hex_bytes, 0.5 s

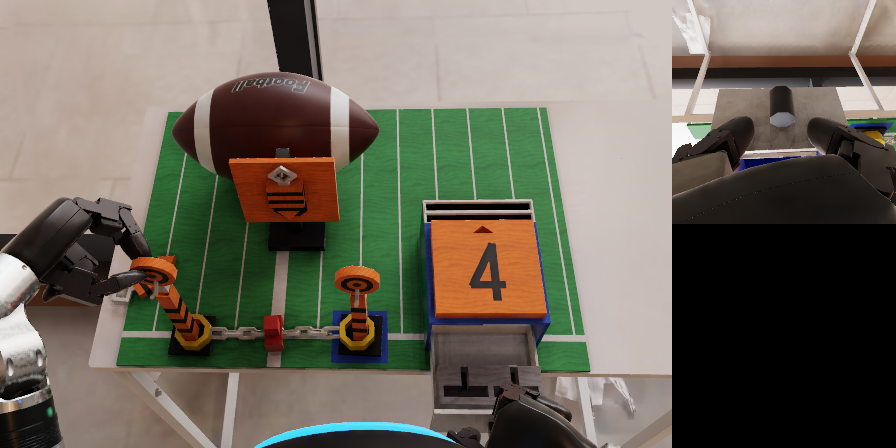R 122 679 163, -6 88 47, -100 -6 -1, 41, tips -14 59 130, -15 108 127, -48 44 59. L -224 576 303, 72 69 -7, 9 1 100, 9, tips 6 79 121, 8 95 127, 47 44 55. Camera 757, -5 85 52, 100 5 0

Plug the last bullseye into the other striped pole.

80680285380080080083F800800800800800800800800800800800800800800800FFF800800800800800800800800800
